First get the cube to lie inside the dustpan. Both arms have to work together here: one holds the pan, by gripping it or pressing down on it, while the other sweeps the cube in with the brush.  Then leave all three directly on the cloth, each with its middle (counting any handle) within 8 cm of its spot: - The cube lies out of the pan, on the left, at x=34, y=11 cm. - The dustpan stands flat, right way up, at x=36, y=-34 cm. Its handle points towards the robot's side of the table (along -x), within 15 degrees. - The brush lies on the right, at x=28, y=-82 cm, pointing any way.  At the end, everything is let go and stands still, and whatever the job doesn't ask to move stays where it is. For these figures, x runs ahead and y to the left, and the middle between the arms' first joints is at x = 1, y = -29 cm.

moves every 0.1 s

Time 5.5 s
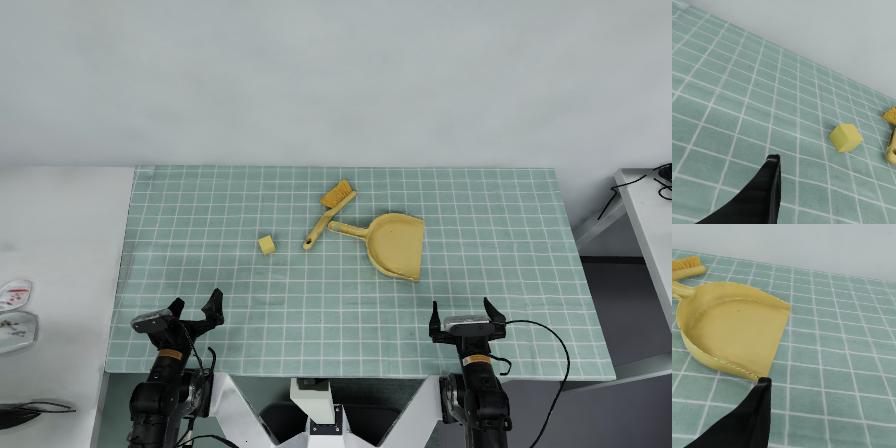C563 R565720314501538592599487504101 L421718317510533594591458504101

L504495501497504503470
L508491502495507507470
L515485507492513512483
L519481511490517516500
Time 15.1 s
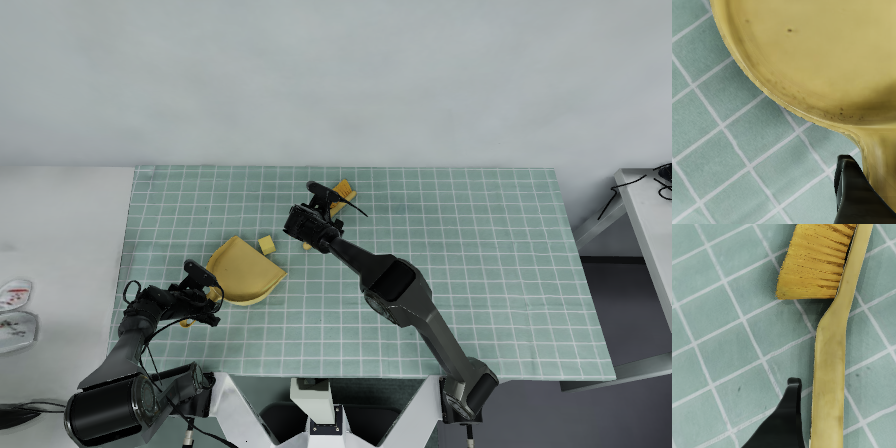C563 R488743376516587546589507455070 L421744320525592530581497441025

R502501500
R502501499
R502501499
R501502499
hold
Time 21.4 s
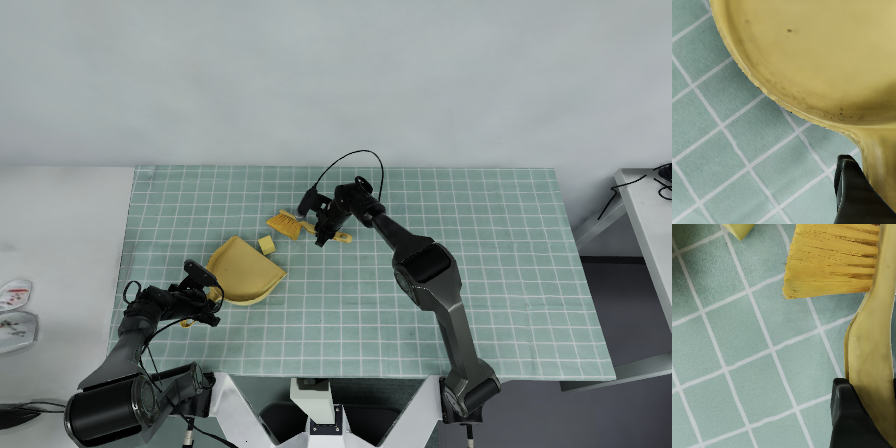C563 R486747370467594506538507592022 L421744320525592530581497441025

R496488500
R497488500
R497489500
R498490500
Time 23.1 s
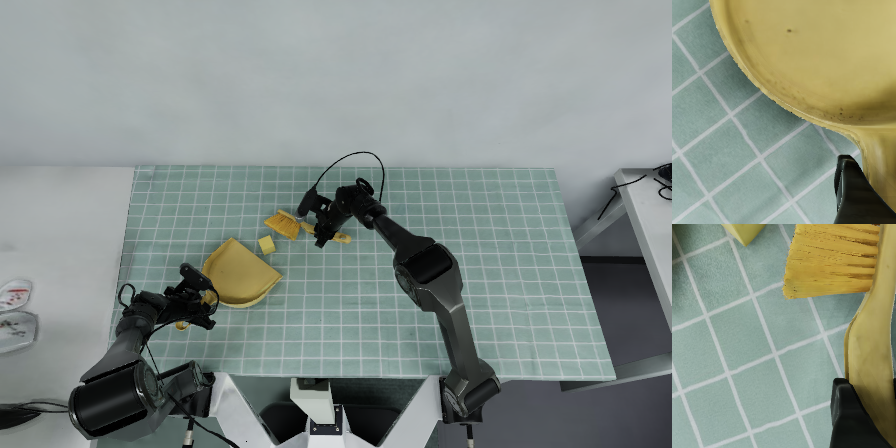C563 R486747370464593508537507593022 L418747319525592531580499440027

R499518498 L500508499499499499509
R499516497 L500506499
R499513497 L501505498
R499511497 L501504497
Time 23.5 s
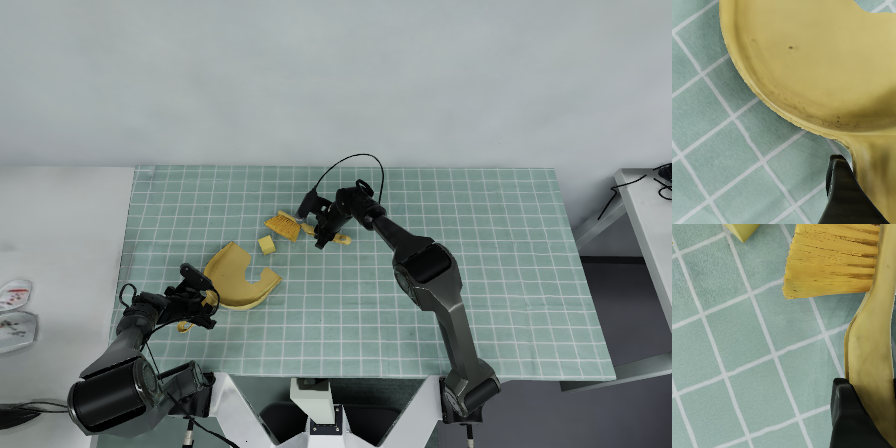C563 R486748370464593508537507593022 L418747320525591532581499441034

R499511498 L501504497
R498511498 L500503497
R499510498 L500502498
R499506498
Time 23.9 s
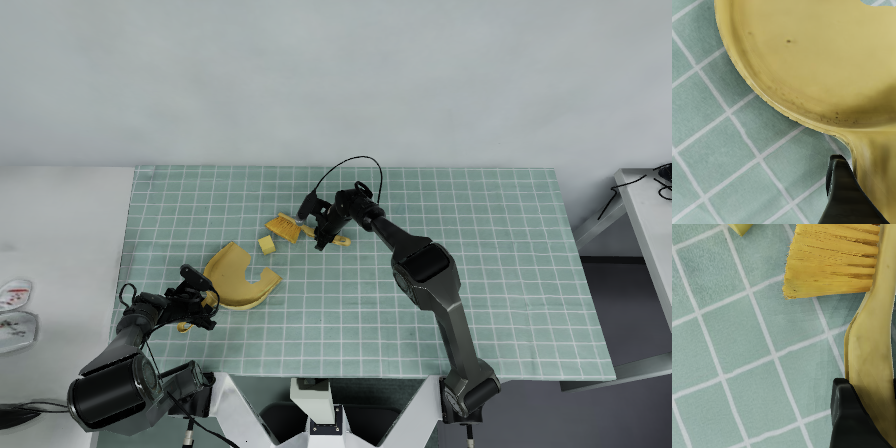C563 R485750369465593507537507593022 L418748319525592531581498441034

R499502499
R500502499
hold
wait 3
R496501493 L500500500500500500479
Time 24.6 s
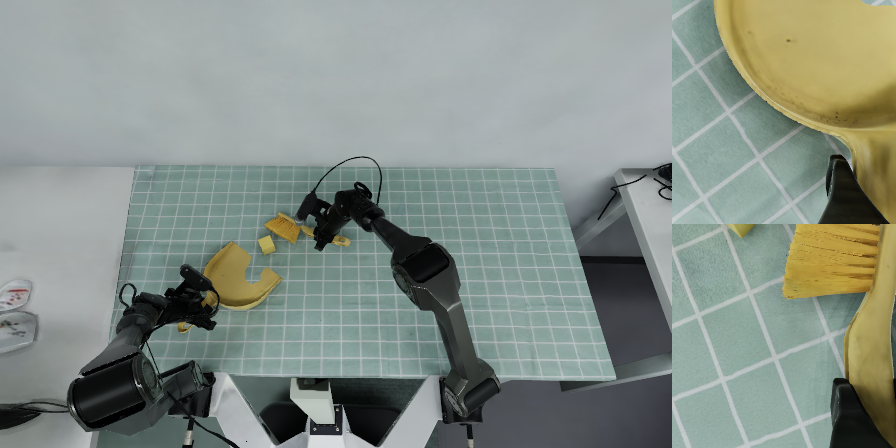C563 R485751369464593508537507593022 L418748319525592531581498441031

R493501488 L500500500500500500479
R487500479 L500499500499500501487
R484498473 L500498500497500502487
R482496470 L499498500497500502487
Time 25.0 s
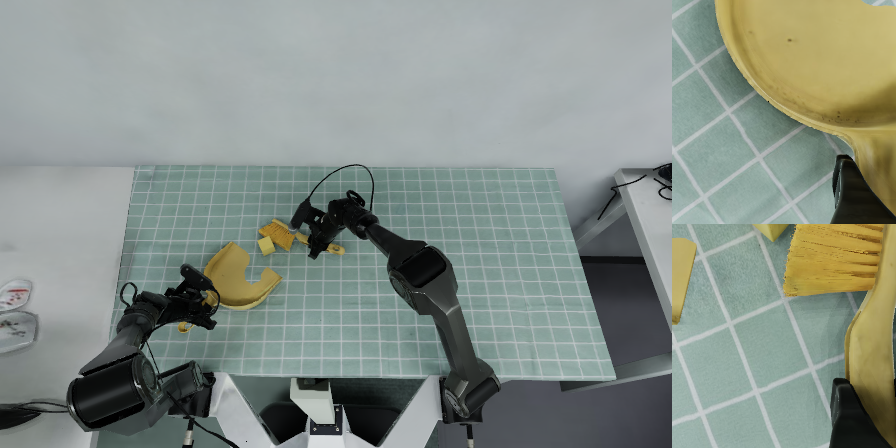C563 R481752363465593506537508592022 L418748319524592530581498441027

R482495471
R482494474
R482493475
R482492476
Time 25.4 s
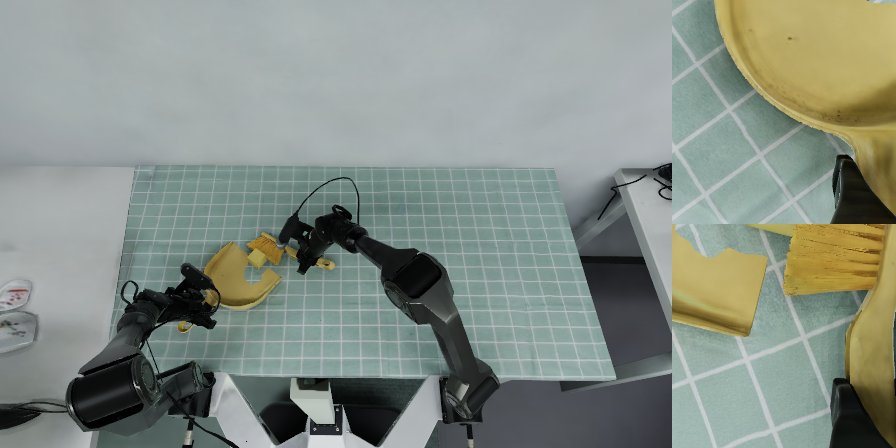C563 R474753353465594505536508593022 L417748319523593529581498442027

R482492476
R482491476
R480491475
R480491473502497500490
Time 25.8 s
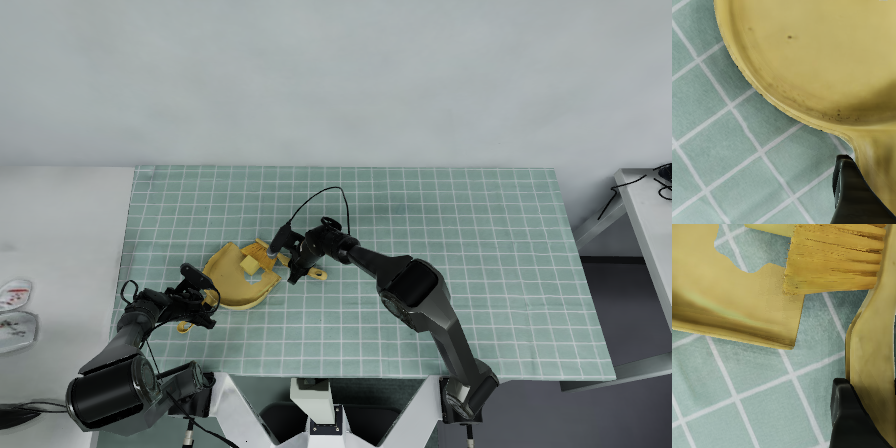C563 R469752346466594507539508592022 L417748319523593528582497442027

R481492474501496500490
R491492488
R498492499
R501492504
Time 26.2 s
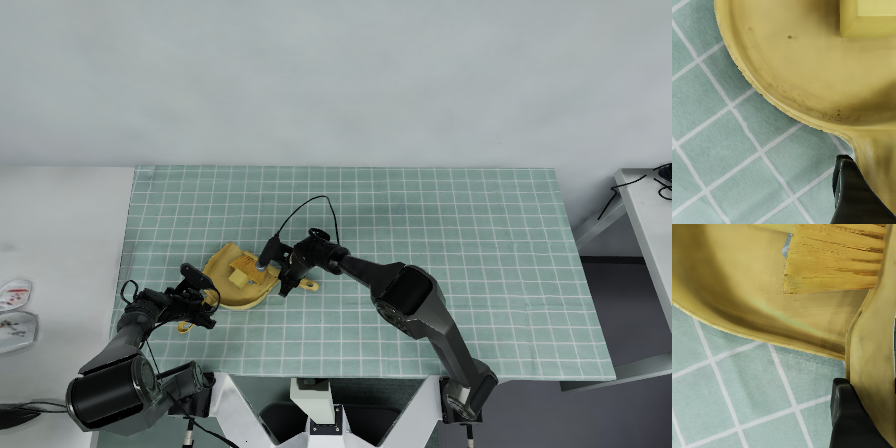C563 R465752340466594505536508593022 L417748319523593528581497442027

R501492504
R501492504
R501492504
R501493504
R500494503
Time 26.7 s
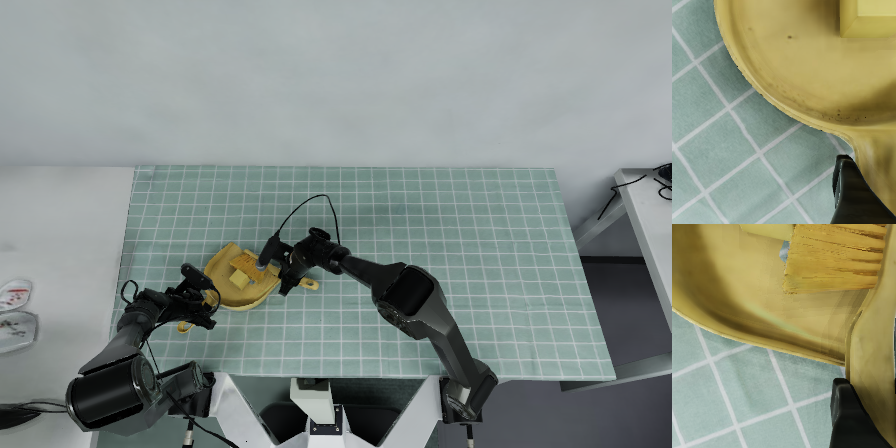C563 R465751340466594506536507593022 L417748319523593528581497441027

R500496502
R501498501
hold
hold
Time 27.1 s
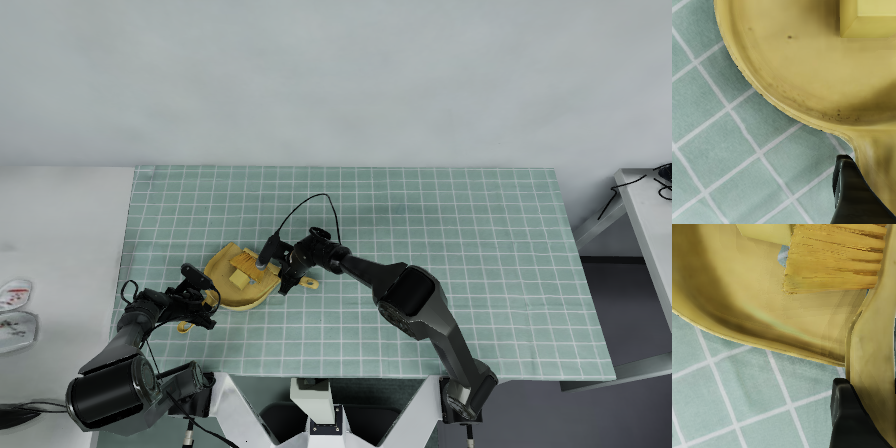C563 R465750341465594507537507593022 L417748319523593528581497441027

hold
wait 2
R508495508
R516489517
R534481522500504500490
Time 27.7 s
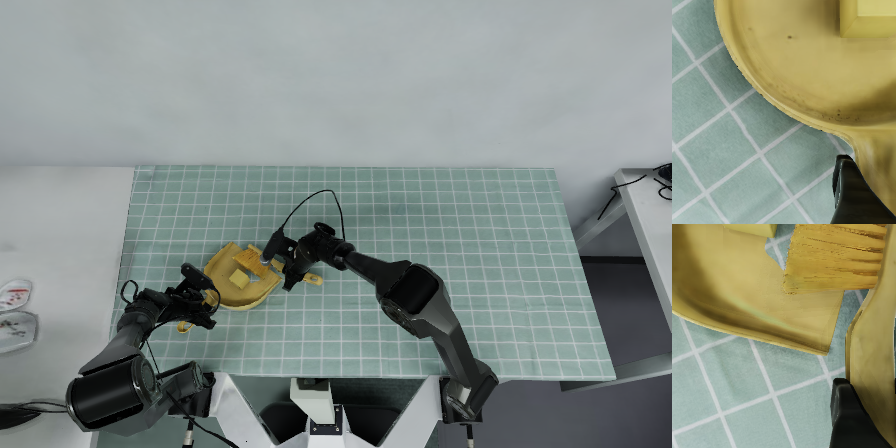C563 R469749344466594507538507592022 L417748319523593528581498441027

R547474523501507501490
R562479510501513502490 L503490505502499499490
R572487498500516502490 L505479510504498498490
R577496490500519502490 L514479524504496497490
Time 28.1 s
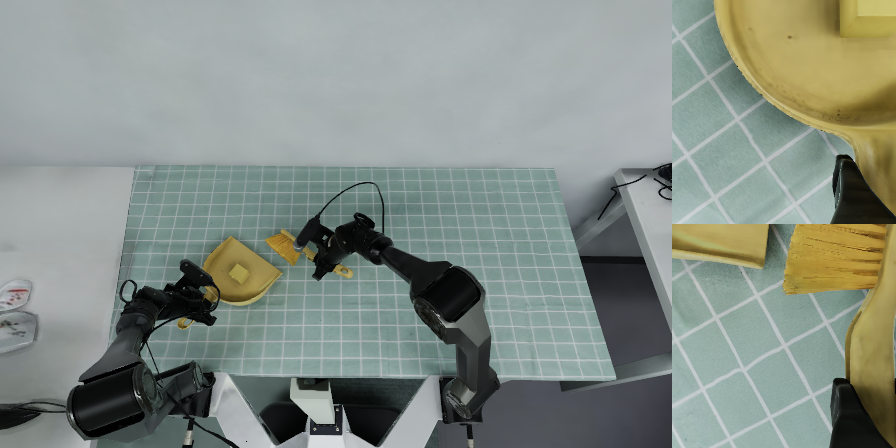C563 R491742346467594512551507586022 L419744322524592532581499442027

R577498490502520503490 L522483536503494497490
R577498492503521503490 L529491545501491498490
R577498493504521503490 L531498549500489500490
R578499493504521503490 L531502547500488501490
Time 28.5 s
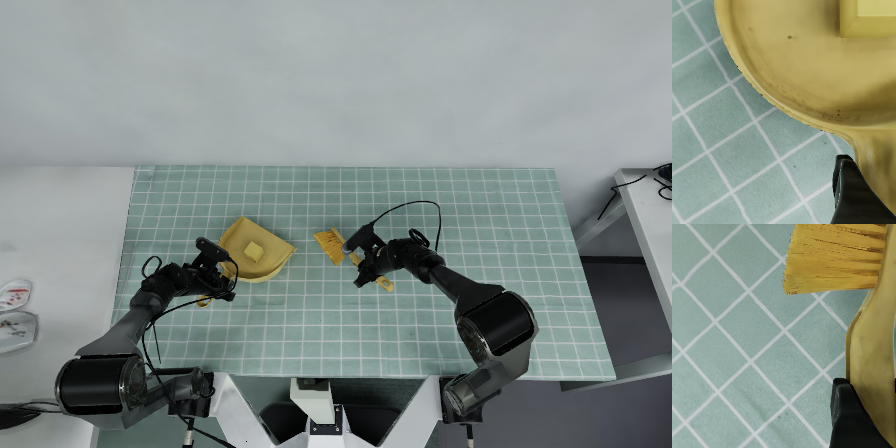C563 R518741341470593521570507571022 L429740335524591533585497447027

R579499492504521503490 L532503545500488501490
R579499492503521502490 L532503540501488501490
R579499492503521502490 L533502536501489501490
R579499491503521502490 L535502532501490501490
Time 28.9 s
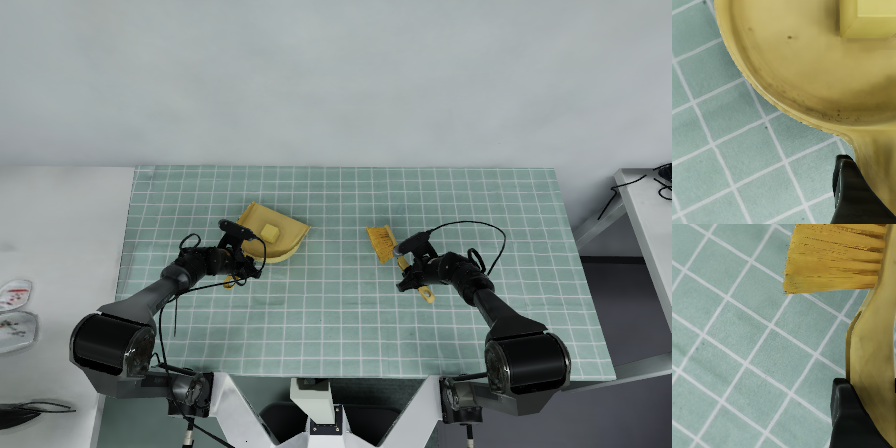C563 R545740338475591532586506551022 L441741346519592535591497458027

R579500489503520501490 L537502530501490501490
R578501486502519501490 L541501527502490500490
R577501486501518502490 L544502524501489500490
R577501486501518502490 L552502518501488500490
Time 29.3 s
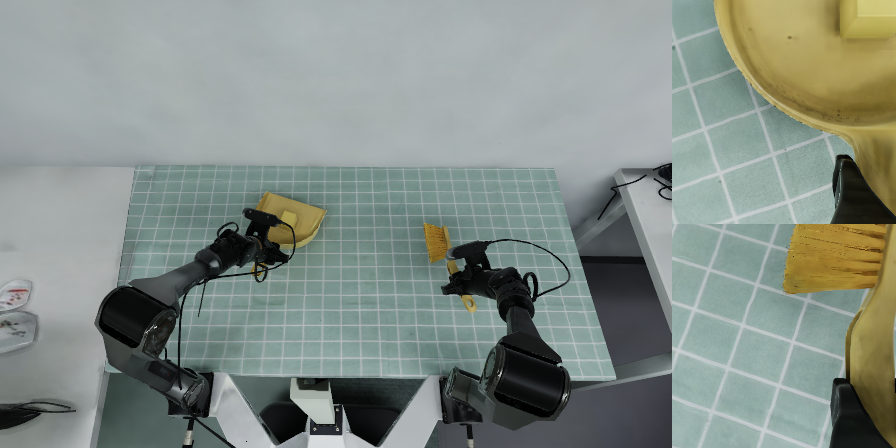C563 R574739334484590540596504528022 L456741355514592537595498468027

R577501486502519502490 L558503514500488501490
R577502488502519502490 L567503506500487501490
R579501490502519502490 L572503500500486501490
R578504491502518502490 L572503492501486501490
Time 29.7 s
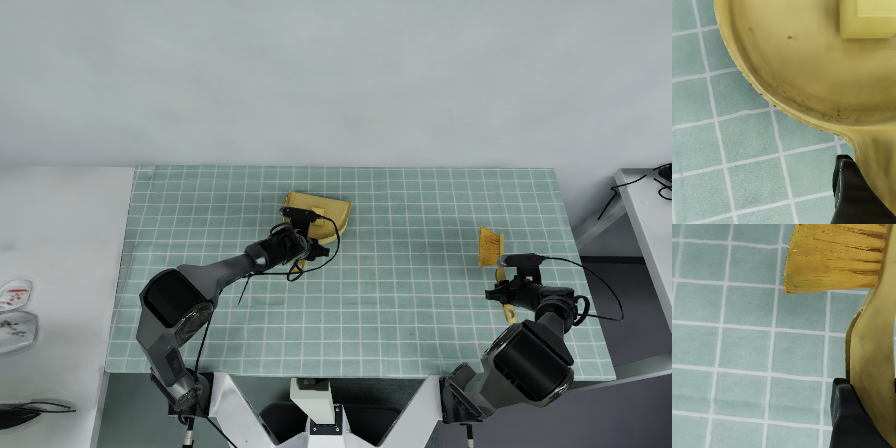C563 R601740328494589545600504505022 L480742356508592539598499482027

R575508491502518502490 L568504487501487501490
R562516493502515502490 L556506485500489501490
R550522495502512502490 L545509485499491501490
R534526498502508502490 L531512488498493502490
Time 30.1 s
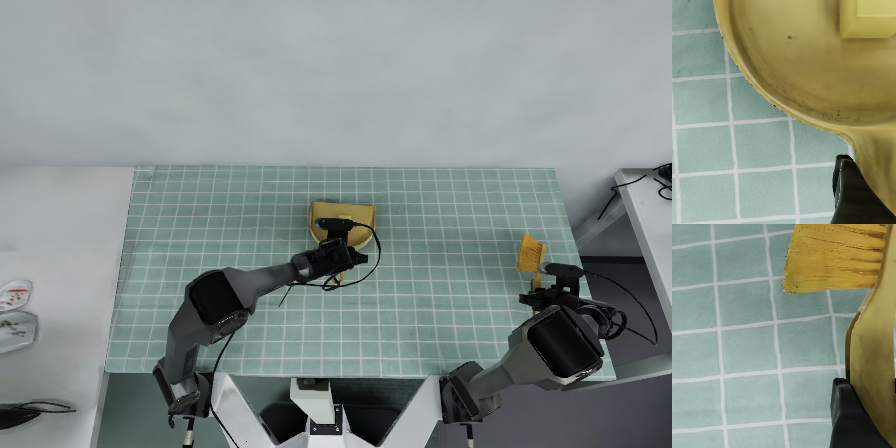C563 R620745325499588547599507488022 L499743350504592539600499493027

R524527500502505501490 L523515491498495502490
R514524502501503500490 L513517495497497502490
R509520502 L506518497496498501490
R505515502 L502515499497499501490
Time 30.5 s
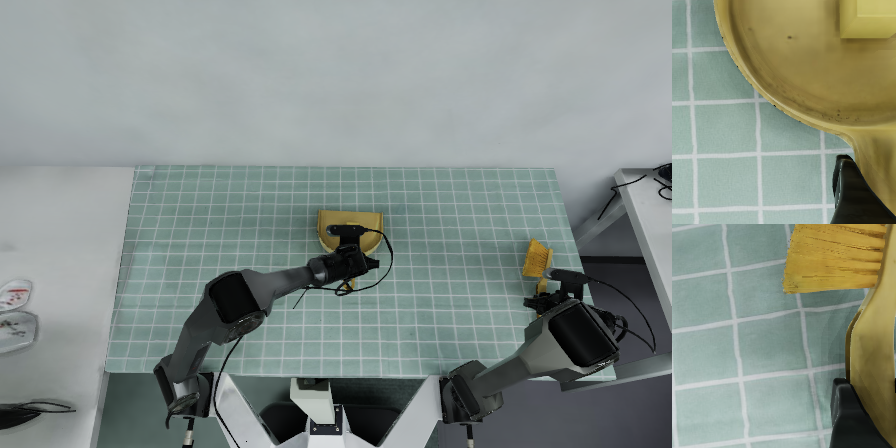C563 R624751325502588547599506485022 L505747348502593536600499496027

R502513501 L500513500
R501509501500501501539 L499511501499500501534
R500508500500501501539 L498510501499500501534
R499507500500501501531 L497509501499500502523
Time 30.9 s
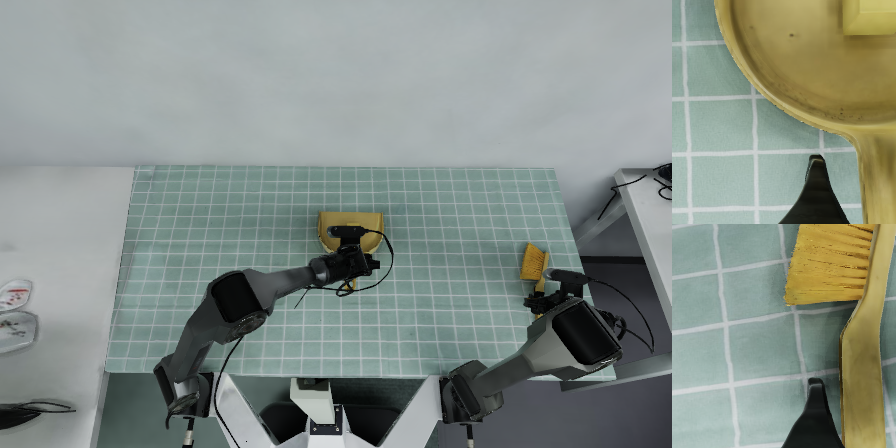C563 R625752325503588548599505485053 L505749348502594535600500497058

R498507499499501501511 L497507501
R498507499 L497507502
R497507499 L498506502
R497506499 L498505502
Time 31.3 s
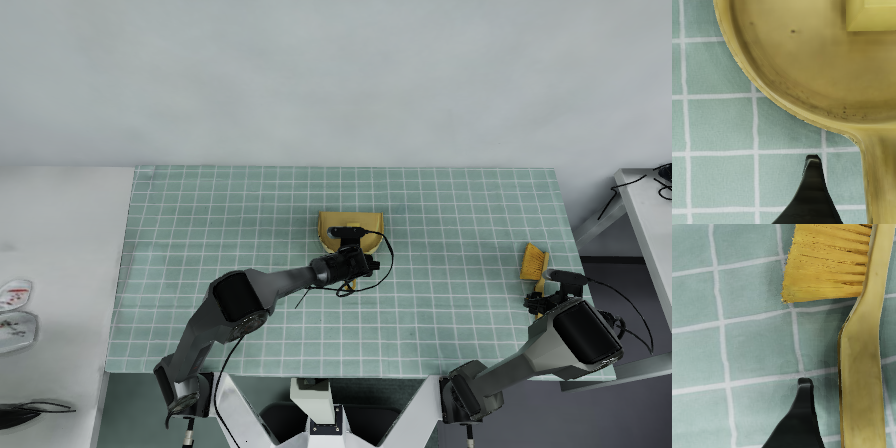C563 R625753325503588548599505484059 L505750347501594535600500497059

R497492500500500502505 L499489503500500500511
R498479500500500501505 L500474505501500500511
R495462497 L502466524501499500505
R493449496 L503461542502498500500
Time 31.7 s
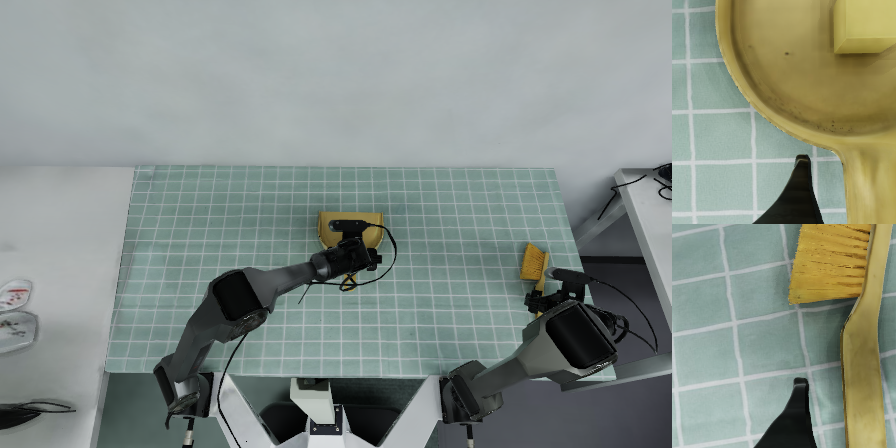C563 R624747324502588547598507483063 L506743352501593536600500497070

R490452491 L503471552
R487460487 L501487552501498502500
R490475490 L500501539500499503500
R494487494 L500507528
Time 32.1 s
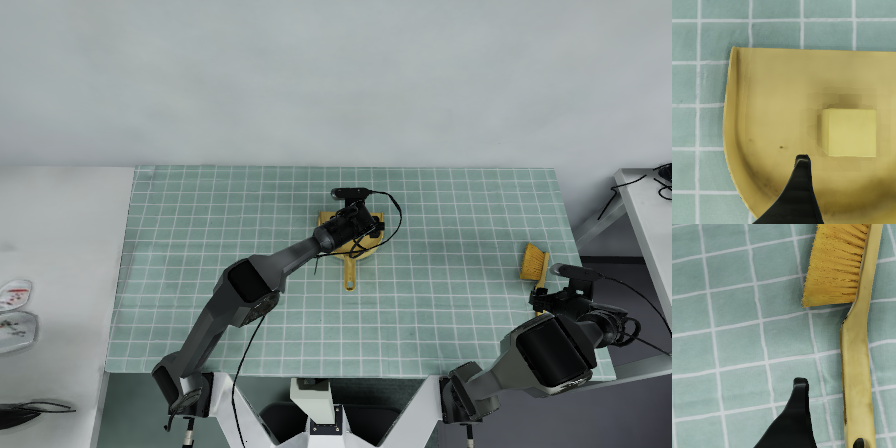C563 R621736321502588548598506483063 L507739369500593538600500500070

R497494497 L500506514
R498496498 L501503505
R498496498
R498496498
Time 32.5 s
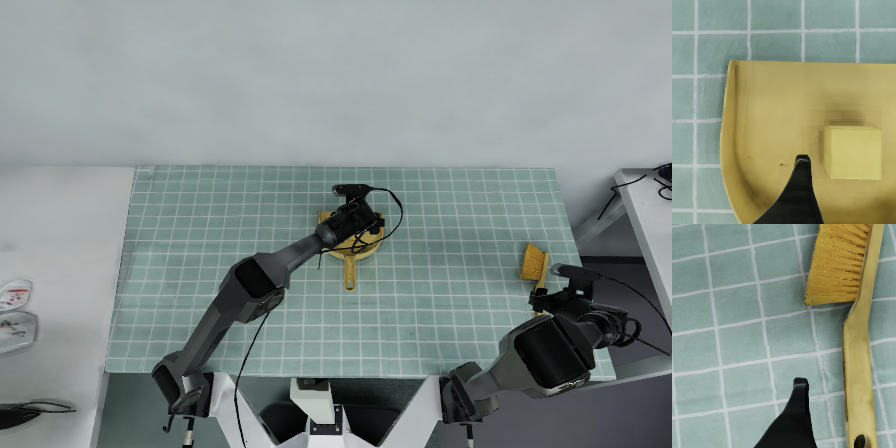C563 R621736321502588548598506484063 L508740372499593537600501500070

R499497498
R500498499
hold
hold
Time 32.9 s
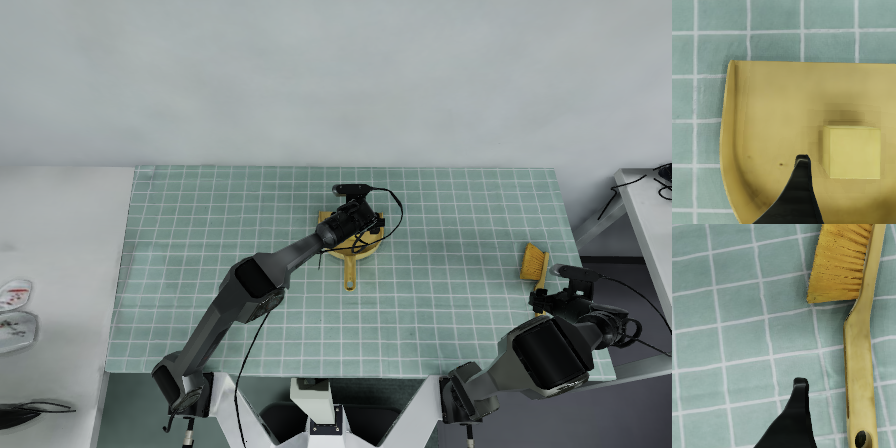C563 R620735321502588547598507484063 L508740372499593537600501500070

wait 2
L503507501505499500500
L506514503509499500500
L507524503509499500500
L507529504508500499500
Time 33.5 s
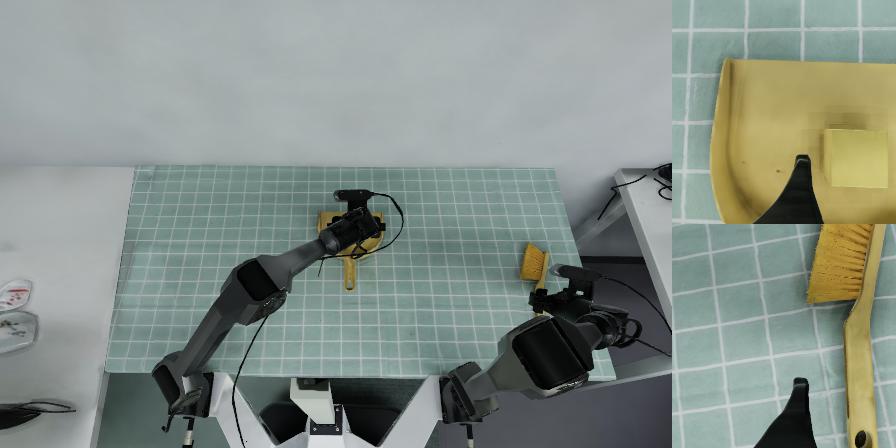C563 R620735321502588547598507484063 L508745372498590543600502501070

L504529503505501499500
L502528502503501500500
L501521501
L502515501
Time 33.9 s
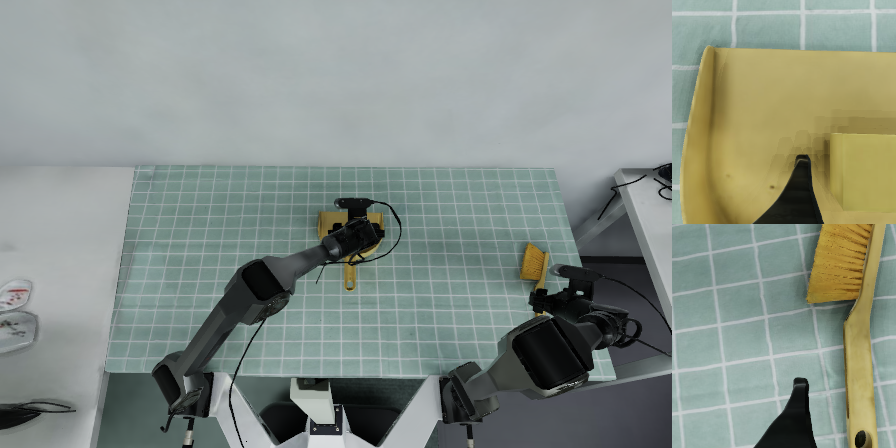C563 R620735321502588547598507484063 L508753372498589545600502501070

L502509500501500499487
L502505500501500499487
L501504500501501500484
L501504500501501500489
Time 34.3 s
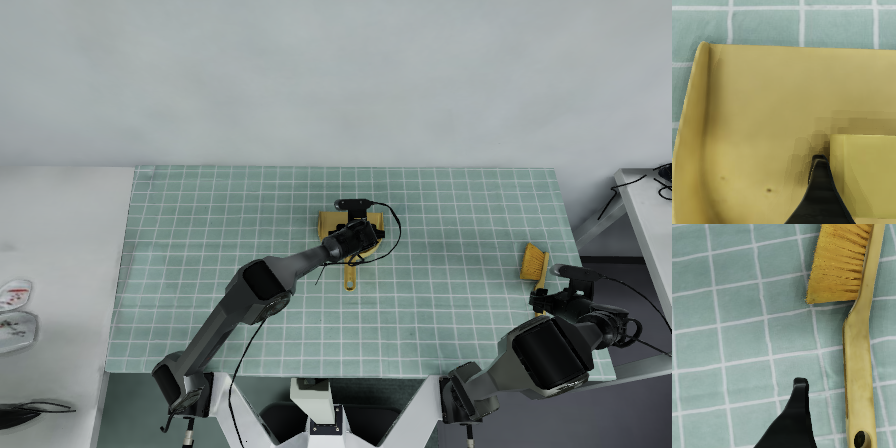C563 R620735321502588547599507484063 L509754372498589545600501501050

L501503500501501500464
L501503499501501500468
L500502499500500500483
L500501499500500500490
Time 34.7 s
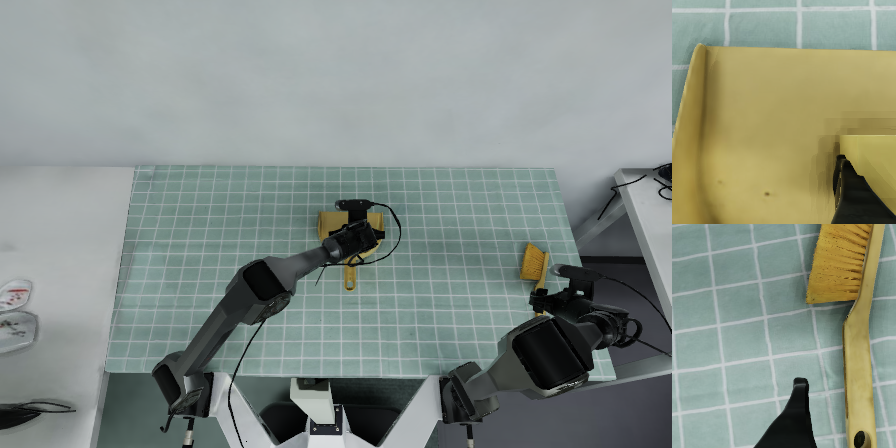C563 R620735321502588547599507484063 L509754373499589546600501501027

L500501499500500500490
L500501499500500500490
hold
hold
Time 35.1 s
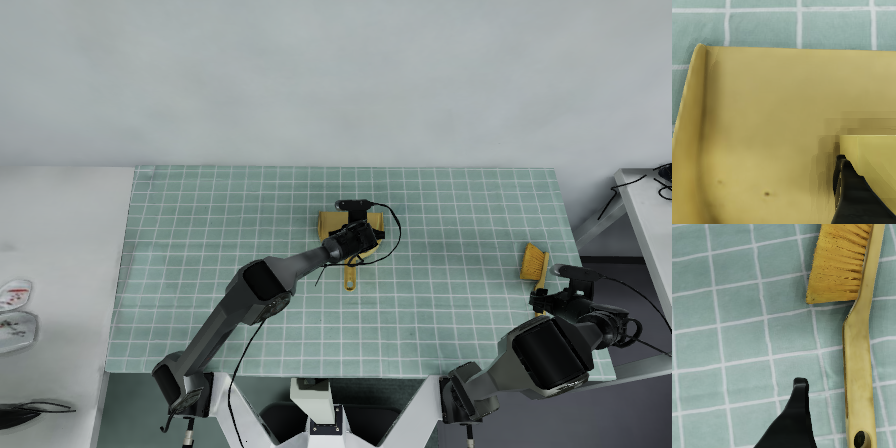C563 R620735321502588547599507484063 L509755373499588547600501501027

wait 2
L499488499
L499476499
L487460497499497500490
L476444497500494500490
L453450496501488499490
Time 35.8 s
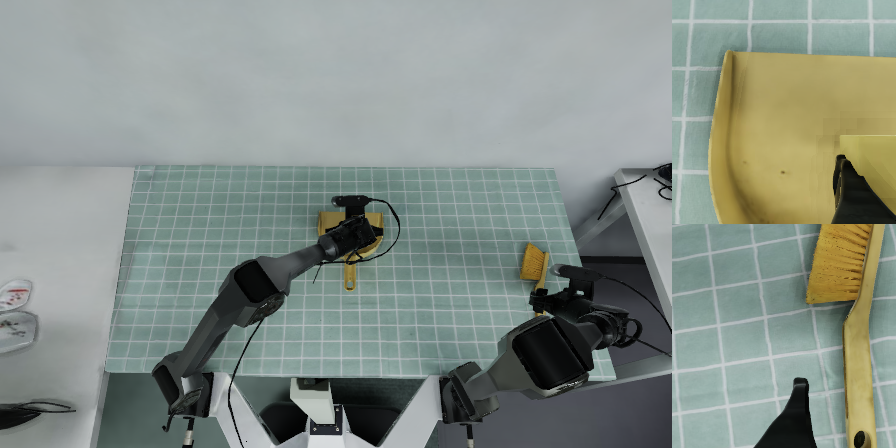C563 R620735321502588547599507484063 L505745371497589546600501503027

L433465494501483499490
L419483493501478500490
L416489495502477499490
L418490495503478499490
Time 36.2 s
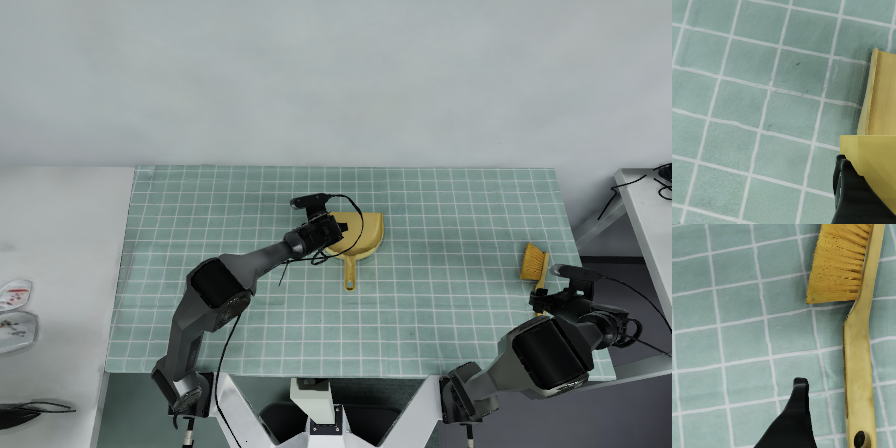C563 R620735321502588547599507484063 L479740367485589542597504525027

L419489495503479498490
L420489495504479498490
L420490495504479498490
L420490494503479499490
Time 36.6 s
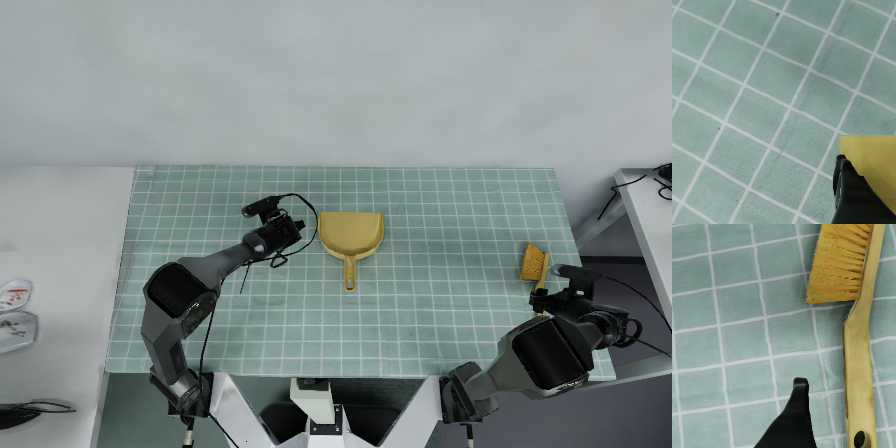C563 R620735321502588547599507484063 L452739363476589539588503547027

L419491494503479499490
L419491494503479500490
L419492493503479500490
L419492493503480500490
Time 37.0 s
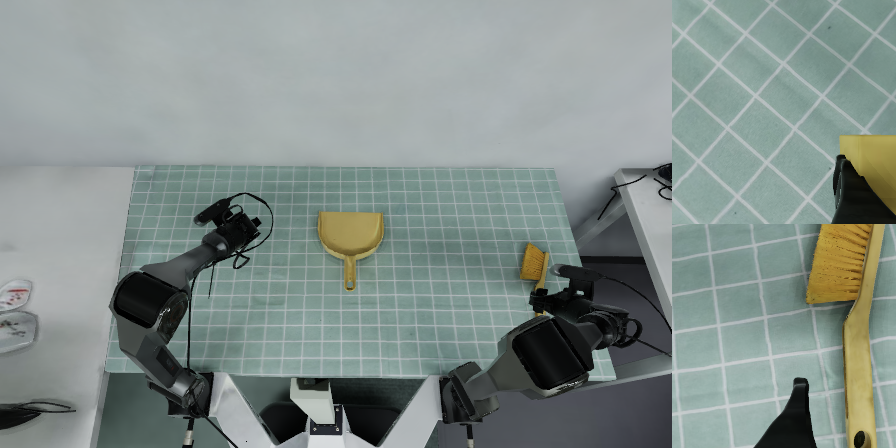C563 R620735321502588547599507484063 L426739360467589532574503567027

L419492492503480500490
L423497493503481500490
L426503493502483501490
L444514496502487501490
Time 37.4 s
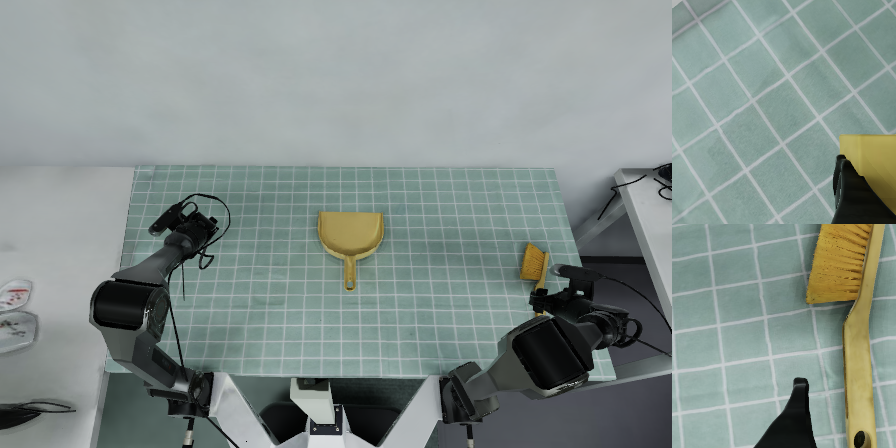C563 R620735321502588547599507484063 L401740357461589525557501582027

L460523498502492501490
L477528500501495501490
L487527502501497500490
L492521503
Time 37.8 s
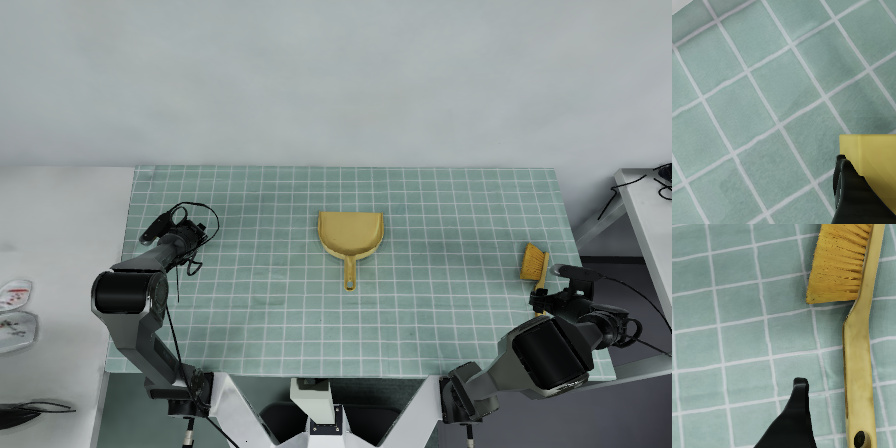C563 R620735321502588547599507484064 L394749357460589524553501585027

L494517503
L495512503
L496508503
L496504502501499501539
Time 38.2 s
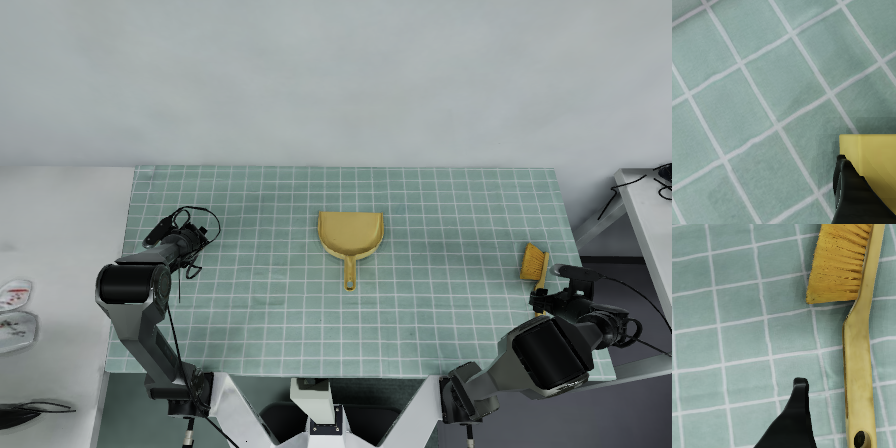C563 R620735321502588547599507484064 L393754357460588524552500585032

L496501502501499501539
L496499501500499501527
L496499502500500501507
L496499502
